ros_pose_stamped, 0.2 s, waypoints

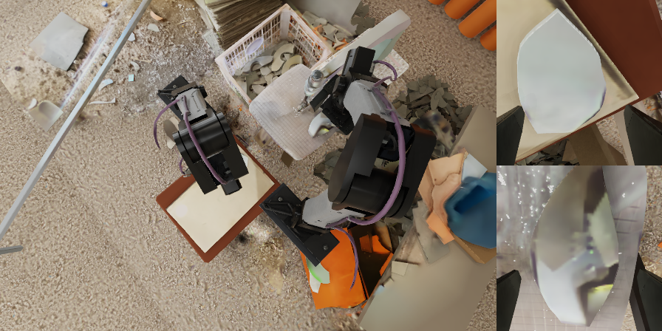R 276 -67 24, 30 2 -95, 3 -100 -1, 87. L -12 78 -171, 5 22 -97, 51 83 21, 74. Camera -91 -108 747, 12 13 -98, 74 -68 0
right_pose: {position: {x: 0.2757, y: -0.0672, z: 0.0242}, orientation: {x: -0.988, y: -0.015, z: -0.152, w: 0.009}}
right_gripper: {position: 0.0868}
left_pose: {position: {x: -0.0124, y: 0.0781, z: -0.1709}, orientation: {x: -0.267, y: -0.957, z: -0.112, w: 0.005}}
left_gripper: {position: 0.0740}

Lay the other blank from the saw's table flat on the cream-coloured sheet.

right_pose: {position: {x: 0.2778, y: -0.0697, z: 0.0242}, orientation: {x: -0.988, y: -0.010, z: -0.156, w: 0.002}}
right_gripper: {position: 0.0870}
left_pose: {position: {x: -0.0116, y: 0.0616, z: -0.1403}, orientation: {x: -0.242, y: -0.966, z: -0.090, w: 0.004}}
left_gripper: {position: 0.0737}
